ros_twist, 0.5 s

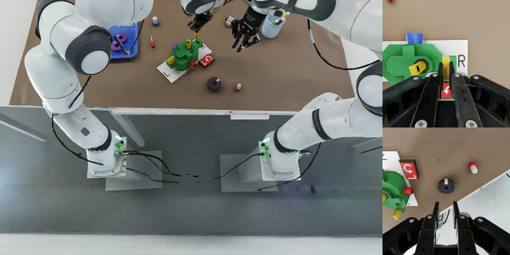R 328 -176 194, -29 30 -91, -74 -67 1, 23. L 449 -15 155, 18 19 -97, 66 -75 -3, 10. Camera -281 14 1001, 31 -1 -95, 1 -100 1

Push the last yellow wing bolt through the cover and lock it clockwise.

right_twist: {linear: {x: 0.000, y: 0.000, z: 0.000}, angular: {x: 0.00, y: 0.00, z: 0.00}}
right_gripper: {position: 0.024}
left_twist: {linear: {x: -0.001, y: 0.001, z: -0.001}, angular: {x: 0.00, y: 0.00, z: 0.00}}
left_gripper: {position: 0.000}
